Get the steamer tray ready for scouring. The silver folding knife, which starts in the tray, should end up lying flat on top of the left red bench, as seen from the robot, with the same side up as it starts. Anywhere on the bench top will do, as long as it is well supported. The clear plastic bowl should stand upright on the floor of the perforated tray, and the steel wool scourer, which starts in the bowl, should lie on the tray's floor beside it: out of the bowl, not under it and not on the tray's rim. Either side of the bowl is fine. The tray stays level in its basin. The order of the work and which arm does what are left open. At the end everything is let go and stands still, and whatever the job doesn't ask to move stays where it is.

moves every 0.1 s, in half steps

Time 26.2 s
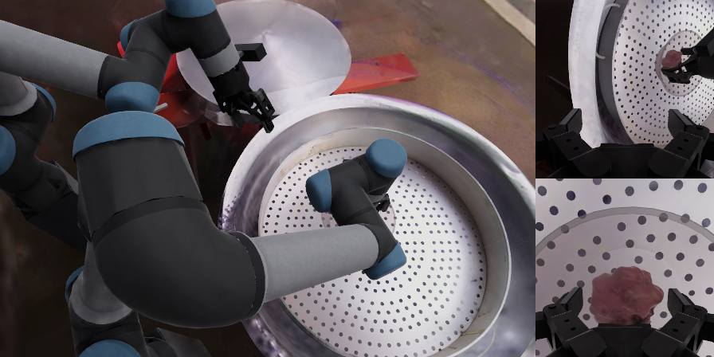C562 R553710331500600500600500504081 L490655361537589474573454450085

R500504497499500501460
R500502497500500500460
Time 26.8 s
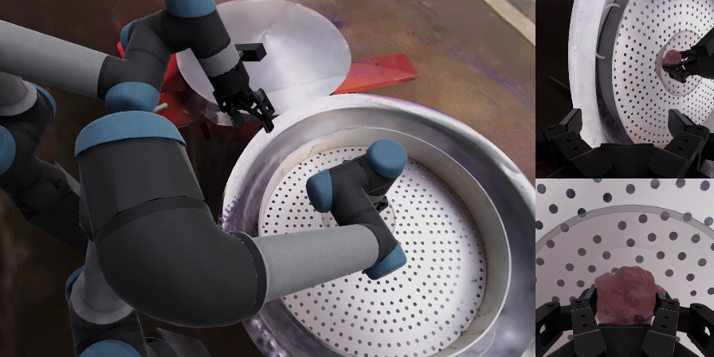C562 R553710330499600499600501504051 L490655361537589474573454450085

R501498499500500500460
hold
R500486500
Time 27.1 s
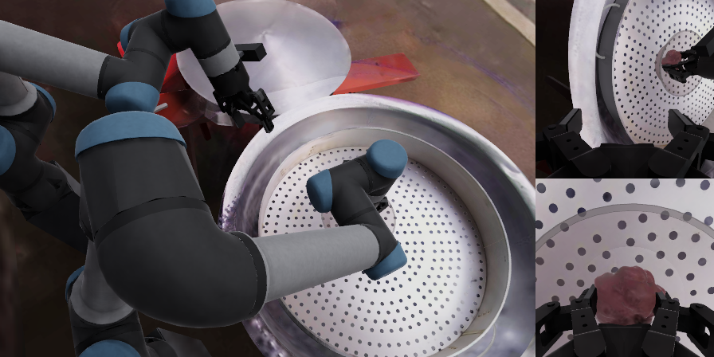C562 R553710330499600499600501504051 L490655361537589474573454450085

R500474500
R500448500
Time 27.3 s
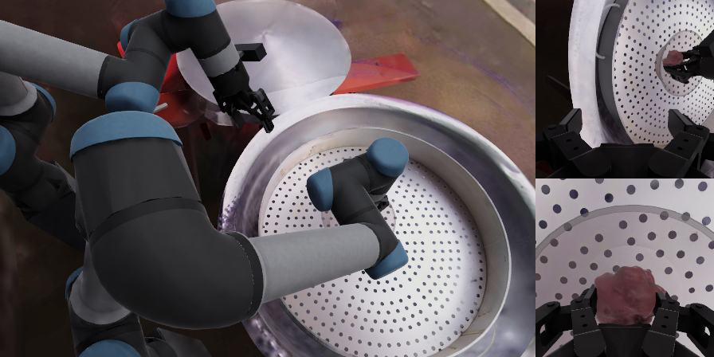C562 R553708330499600499600501504051 L490655361537589474573454450085

R501432501
R503420500
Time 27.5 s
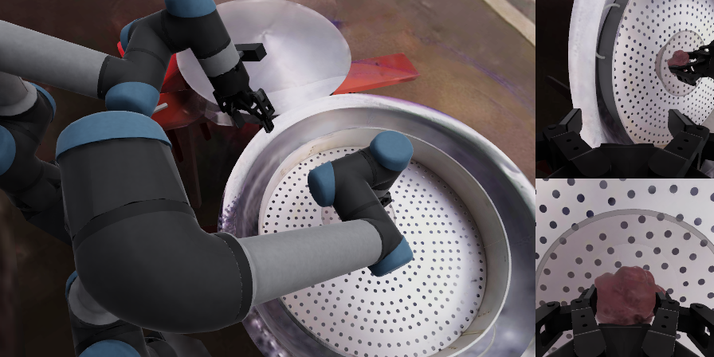C562 R553702330499600499600501504051 L490655361537589474573454450085

R504420501
R501434501
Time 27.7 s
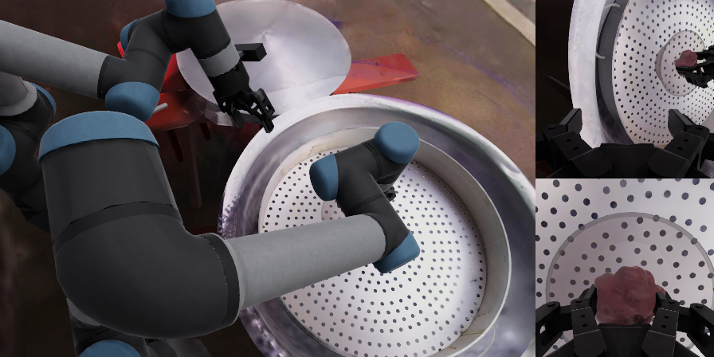C562 R553695330499600499600501504051 L490655361537589474573454450085

R503448503
R501472501
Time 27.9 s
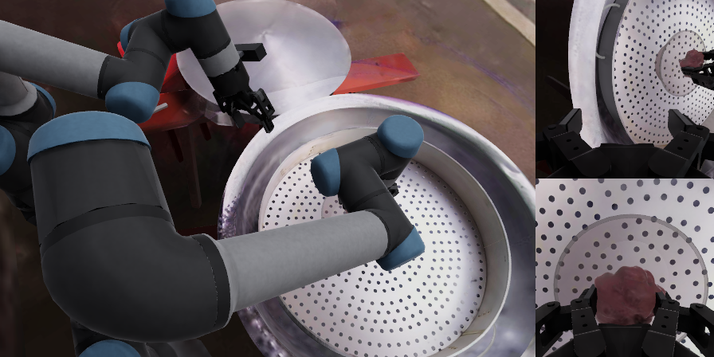C562 R553692330499600499600501504051 L490655361537589474573454450085

R503486503
R501496501
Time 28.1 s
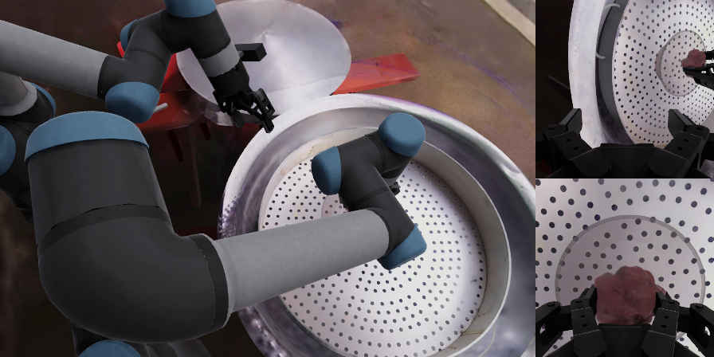C562 R553691330499600499600501504051 L490655361537589474573454450085

R501496501
R501496501
R501496501
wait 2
R513498484
R527498467
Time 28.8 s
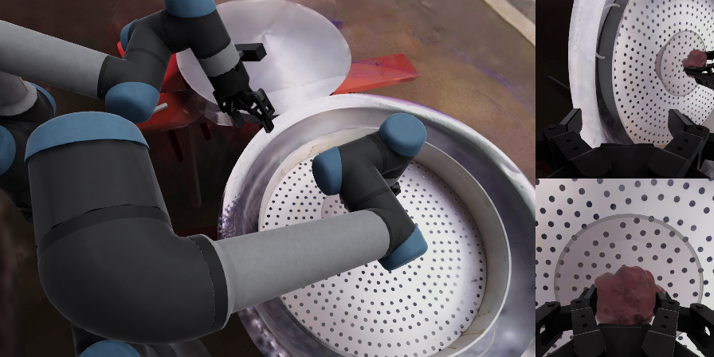C562 R554690329499600499600501504051 L490655361537589474573454450085

R553496434
R570496415
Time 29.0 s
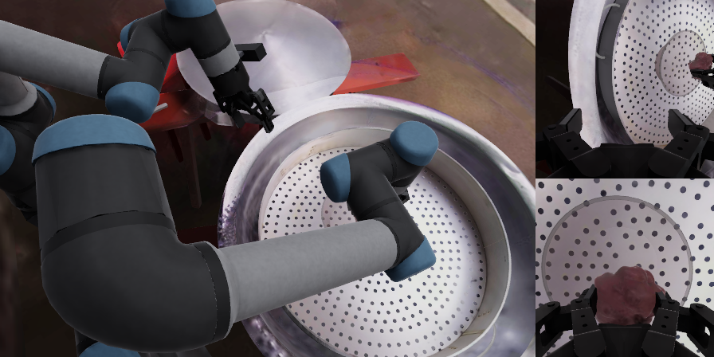C562 R559690323499600500600501504051 L490655361537589474573454450085

R584504395
R588512390
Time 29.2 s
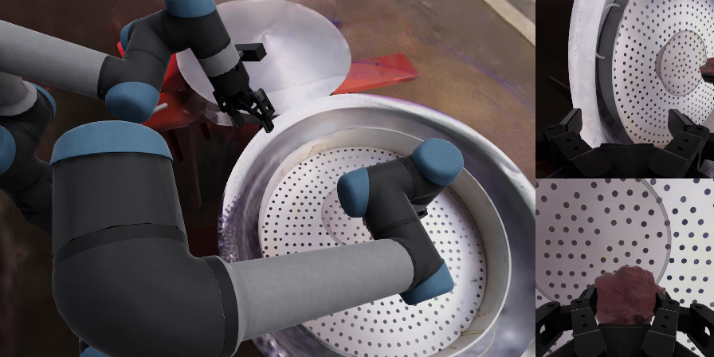C562 R567690313500600500600500504051 L490655361537589474573454450085

R582532396
R576550406
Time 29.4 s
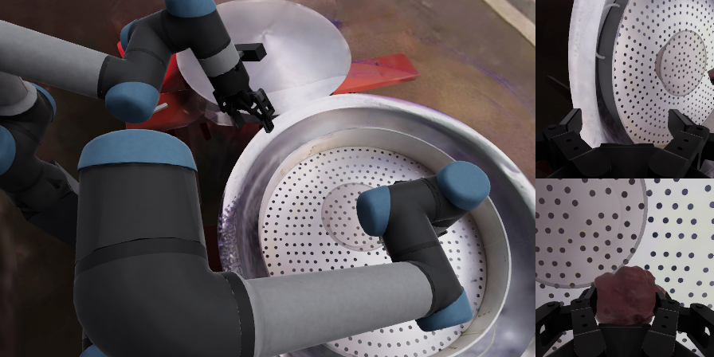C562 R574692304500600500600500504051 L490655361537589474573454450085

R552572433
R536582452
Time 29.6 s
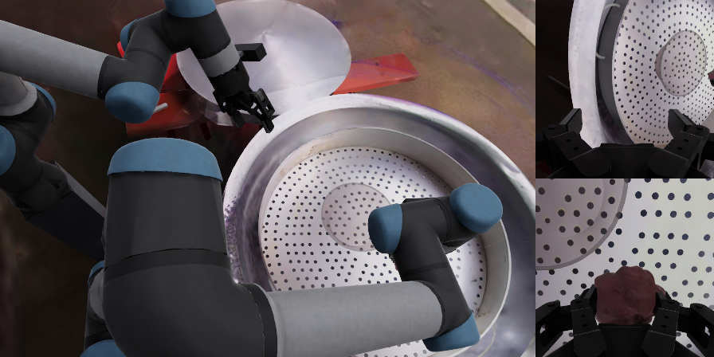C562 R579698298500600500600500504051 L490655361537589474573454450085

R517576477
R507566487
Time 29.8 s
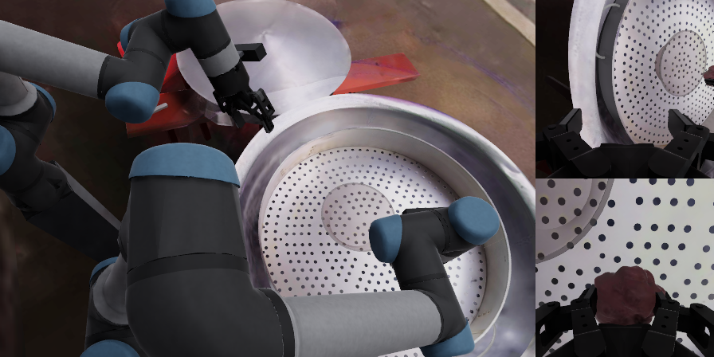C562 R581704296500600500600500504051 L490655361537589474573454450085

R500546497
R497534497
